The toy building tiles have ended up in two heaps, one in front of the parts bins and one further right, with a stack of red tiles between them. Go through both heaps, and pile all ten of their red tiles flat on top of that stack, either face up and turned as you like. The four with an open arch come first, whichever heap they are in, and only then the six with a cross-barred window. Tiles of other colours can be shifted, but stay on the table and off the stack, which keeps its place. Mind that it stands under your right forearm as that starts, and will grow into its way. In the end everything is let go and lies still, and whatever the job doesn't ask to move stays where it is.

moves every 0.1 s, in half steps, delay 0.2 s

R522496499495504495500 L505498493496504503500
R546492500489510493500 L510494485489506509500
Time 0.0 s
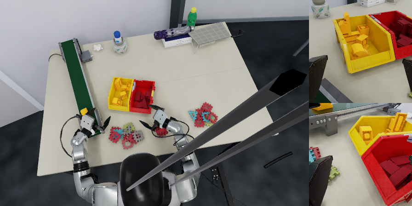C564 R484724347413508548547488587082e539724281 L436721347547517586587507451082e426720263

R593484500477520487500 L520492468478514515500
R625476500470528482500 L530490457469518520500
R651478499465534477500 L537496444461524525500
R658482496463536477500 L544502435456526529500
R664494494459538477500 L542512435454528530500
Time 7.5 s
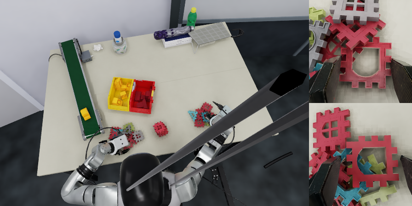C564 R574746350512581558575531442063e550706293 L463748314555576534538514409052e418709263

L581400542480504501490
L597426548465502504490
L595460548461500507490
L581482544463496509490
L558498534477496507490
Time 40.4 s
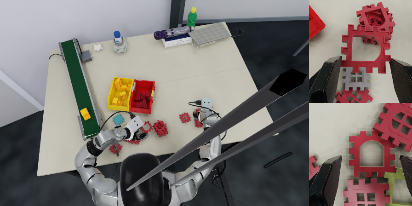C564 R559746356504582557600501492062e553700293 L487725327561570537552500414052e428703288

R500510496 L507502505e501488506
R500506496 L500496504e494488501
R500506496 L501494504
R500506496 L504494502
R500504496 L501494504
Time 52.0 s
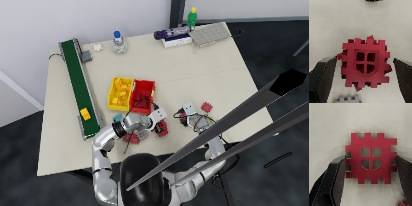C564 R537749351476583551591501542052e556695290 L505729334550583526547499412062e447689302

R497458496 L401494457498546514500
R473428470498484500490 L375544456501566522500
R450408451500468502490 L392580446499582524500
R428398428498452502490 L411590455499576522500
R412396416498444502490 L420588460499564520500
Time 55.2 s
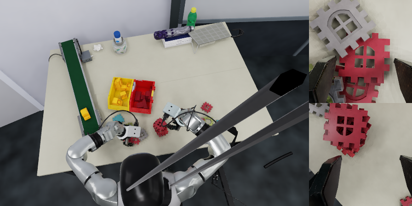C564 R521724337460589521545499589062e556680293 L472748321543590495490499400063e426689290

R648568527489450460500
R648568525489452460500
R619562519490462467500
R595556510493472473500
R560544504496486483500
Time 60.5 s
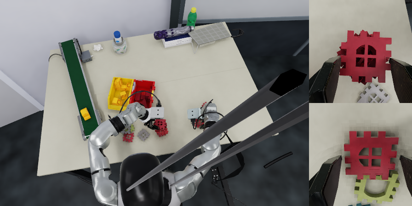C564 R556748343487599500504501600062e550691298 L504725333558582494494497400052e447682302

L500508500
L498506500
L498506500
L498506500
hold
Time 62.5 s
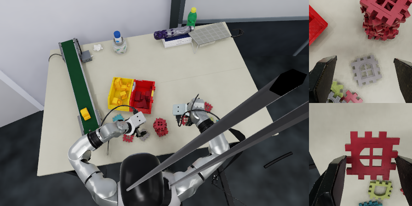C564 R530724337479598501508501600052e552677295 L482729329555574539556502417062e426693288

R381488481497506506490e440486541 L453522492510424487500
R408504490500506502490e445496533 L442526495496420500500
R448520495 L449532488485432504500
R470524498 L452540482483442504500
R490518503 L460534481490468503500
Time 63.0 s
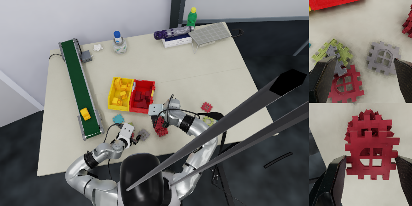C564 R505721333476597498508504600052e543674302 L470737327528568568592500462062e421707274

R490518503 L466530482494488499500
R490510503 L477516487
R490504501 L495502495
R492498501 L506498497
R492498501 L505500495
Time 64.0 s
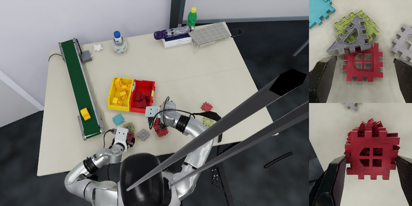C564 R504724333476597499510503599052e541677304 L464742324518571568597499475062e420709270

hold
hold
R500500500502500500514 L500512500
R502500500502500500512 L500526500
R506482503500500500509 L500534502
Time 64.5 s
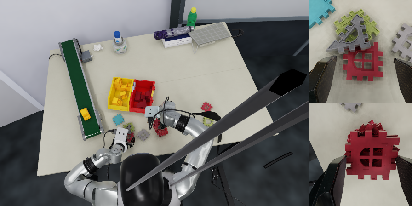C564 R504724334475597500510503599053e541676304 L464742323519571568597499475062e420710269

R513462506 L500534502498500502500
R538466519506526503500 L500528502
R565480530511552505500 L500524500
R586500539515570510500 L500516500
R593508544517572512500 L500508500
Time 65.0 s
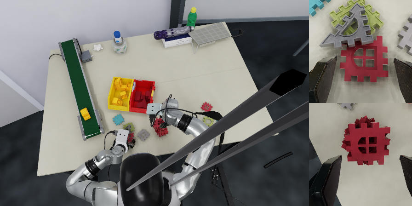C564 R510719336474596506524500597062e543676302 L464748323518572567597499475062e421711268

R583514543519576512500
R568512539521578511500
R562516534521580513500
R566518537521578513500
R576518540521580513500
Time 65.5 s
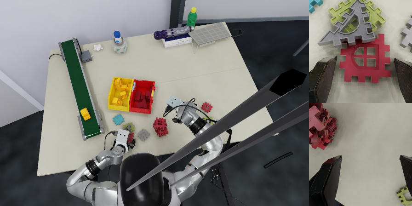C564 R527725344479593532572493569062e550684298 L464749324518572567597499475062e421712268

R574518538521580513500
R570524535520578515500
R572524537520578515500
R578522540523580513500
R582524541523580511500
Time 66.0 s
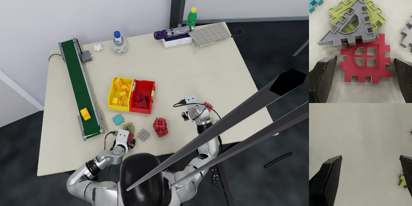C564 R544732352499586551599493514062e550696297 L464749324518572567597499475062e421712268

R578524536521580509500e492522497
R576522534521582507500e490514501
R563522528517564506500
R555524527513546506500
R552518523506524501500
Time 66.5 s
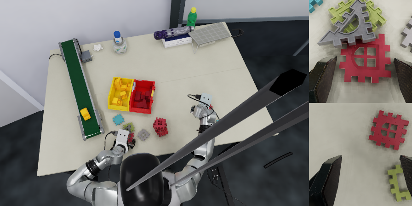C564 R559739359524579556590503456062e547702297 L464749324518572567597499475062e421712268

R542514521504508497500
R531508510501500494500
R520500504501500492500
R509492505503498494500
R505488509503498494500
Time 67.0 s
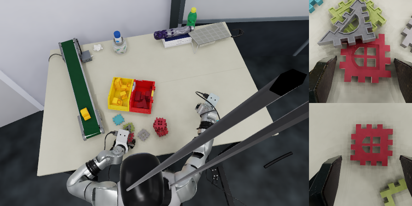C564 R566744361528579554584506446062e545699299 L464749324518572567597499475062e421712268

R503488506503496494500
R505490505503498494500
R501490506503498494500
R501494504
hold
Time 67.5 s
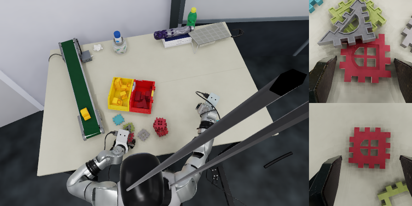C564 R567742362530578555585505447062e545698300 L464749324518572567597499475062e421712268

hold
hold
hold
R502506502502502496500 L500500500500500500466
R503510506505504493500 L498500498500500500466
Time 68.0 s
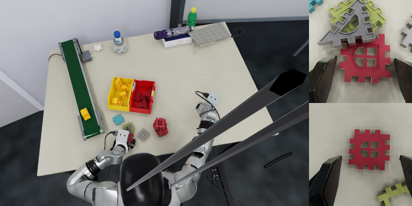C564 R567742362530578555585504447062e545699300 L464749324518572567597499475062e421712267

R503518508508506487500 L503488478500500500477
R503522510510508483500 L505478460500500500477
R503524508508506487500 L518446468500518500477
R503520506505504493500 L530416490504536499490
R504520500 L547410510504562499490
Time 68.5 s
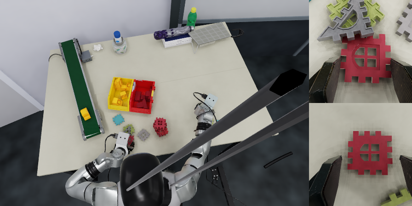C564 R567746364538572558583501444062e544702299 L465747319520573565596499472052e420709268

R500520500 L561420512500578498490
R498512502 L570418523498580500490
R498508500 L571414529496572501490
R498504500 L577418532496558501490
R498502500 L578428534496546501490
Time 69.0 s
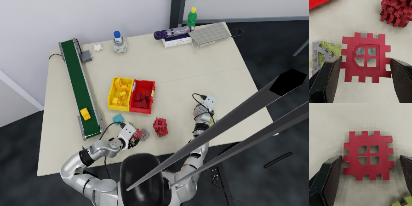C564 R568748364540571557582500442062e543703299 L479726323553571547567500426052e421698280

R496504500 L560458534498528502490
R496504500 L544480532500514502490
R498502500 L519494523
L508490517
L498488514
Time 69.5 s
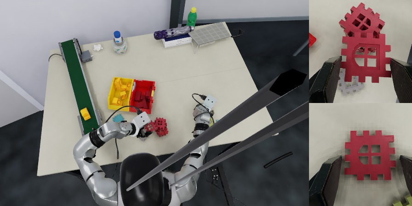C564 R568749364540571557582500443062e542703299 L493719327561573529546497411052e431691294

L500486512504498497490
L500484512504498497490
L500484512504498497490
L501486510504498497490
L501490506
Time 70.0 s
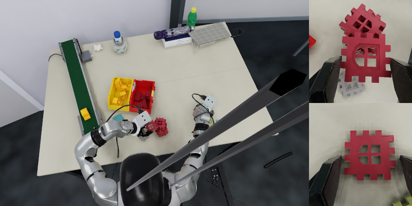C564 R568749364540571557582500443062e542703299 L493719328561573530546497411052e432691295

L500492504
L500496502
hold
hold
hold
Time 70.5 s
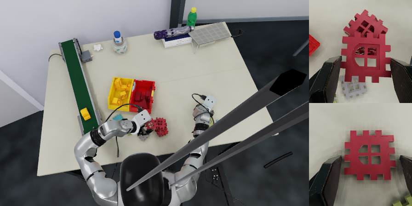C564 R568749364540571557582500443062e542703299 L493718329562572531547498412052e432691295

L519504508
L538508517500500502490
L553518525
L555526529497498506490
L535530523497498506490
L514532516
L499522508
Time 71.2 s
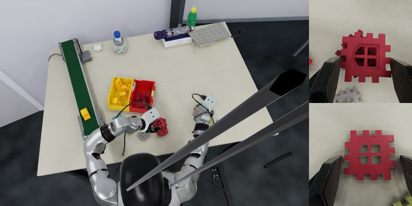C564 R568749364540571557582500443062e542703299 L503720332562573530546497411052e440691299

L502512500
L502506498
L502506496
L500504496
L500504496
L500504496
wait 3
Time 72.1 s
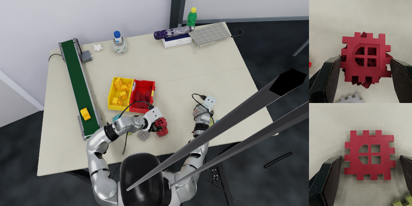C564 R568749364540571557582500443062e542703299 L504723334561574530547497412052e442692300

hold
R500502500500500500466 L500500500500500500514
R498502500500500500466 L500498500500500500512
R494480497500500500477 L500490500500500500509
R489458495500500500477 L500482500
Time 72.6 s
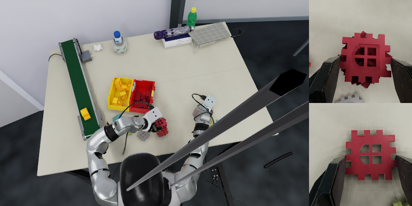C564 R568749364540571557582500443052e543704298 L504723334561574530547498412062e441692300

R464442479500474502477 L486472496
R447436469502450502490 L474468495
R419428454504426502490 L449478488
R396422449505414505490 L438488482
R389420440505410505490 L424494476
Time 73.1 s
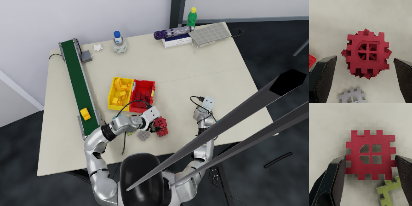C564 R561741358527573563593497464052e550706292 L499719333560574531548498412062e437690298

R387420435503410504490 L423496474
R390424430501410504490 L422496476
R392428426501410504490e542438471 L424496478
R400434429500412504490e539428475 L432496481
R402440433499412506490 L438494484
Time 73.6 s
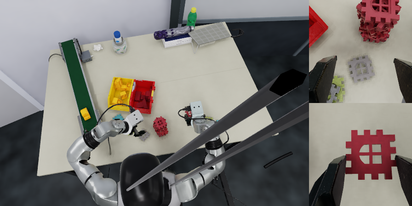C564 R538725344480572566595499530052e558701285 L481720327560575530548496412062e424689288

R390456446499424508490 L451494488
R390460460501440504490 L457494491
R390484478500460502490e476480545 L469496494
R399510487496472501490e470488549 L474496497
R434526498494488501490 L486496500
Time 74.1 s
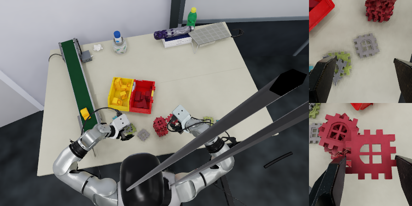C564 R516715334448571548568499573052e561692285 L470720324560574530547496412062e417687279

R462526501496498503490 L492496503
R489522505 L496496503
R495516507501504504490 L496498503
R497508508 L496498503
R499496510503504504490e504494497 L496498503
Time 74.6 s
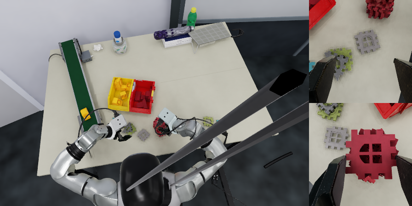C564 R505721332445573540560501580052e557692291 L468719324561573529546497412062e416686276

R499492508501504504490e504490497 L496498503
R501492506 L496500501
R497490506
R501490508
R501490506
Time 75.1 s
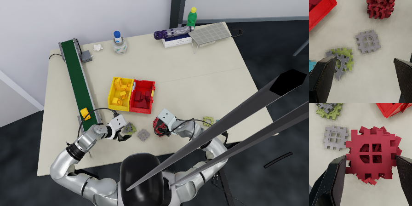C564 R504722332445573541560501580052e557692290 L468719324561573530547497412062e415686276

R501492506
R501494504
R501496504
hold
hold
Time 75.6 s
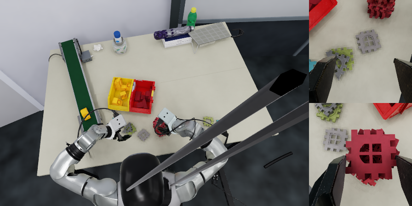C564 R504721333445572542561501579052e557692290 L468719324561573530547497412062e415686276

hold
hold
R500500500500500500514
R500500500500500500512
R506480501500500500509
R510458499
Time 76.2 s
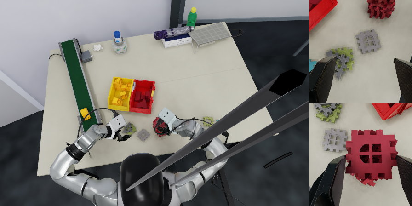C564 R504721333445572542561501579057e558691290 L468719324561573530547497412062e415686276

R541446495
R565448492
R569458495e531452449
R552468501e521460458
R524484501
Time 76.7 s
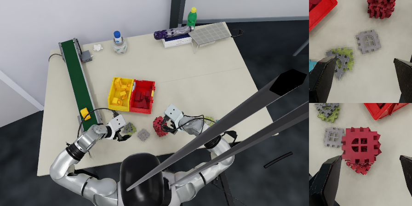C564 R514710333445572542562501579062e560684287 L468719324561573530547497412062e415686276

R508500499
R502508498
R504508500
R504508500
R504508500
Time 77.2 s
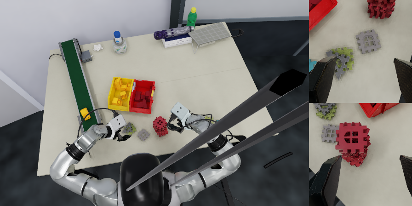C564 R516707333444571542561501579062e562680283 L468719324561573530547497412062e415686276

R504506500
hold
hold
hold
hold
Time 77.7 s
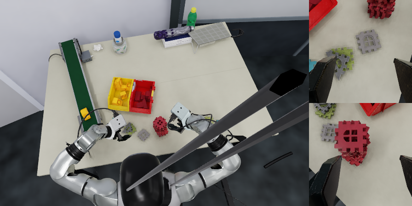C564 R517708333444572542561501579062e562680283 L468719324561573530547497412062e415686276

hold
hold
hold
hold
hold
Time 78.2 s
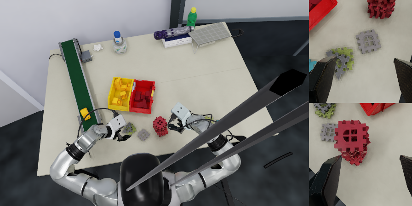C564 R517708333444572542562502579062e562680283 L468719324561573530547497412062e415686276

hold
hold
hold
hold
hold
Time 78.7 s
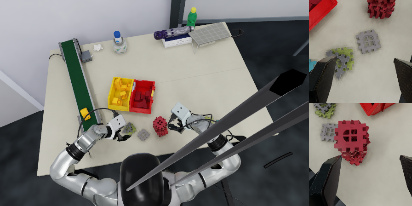C564 R517708333444572542562502579062e562680283 L468719324561573530547497412062e415686276

done
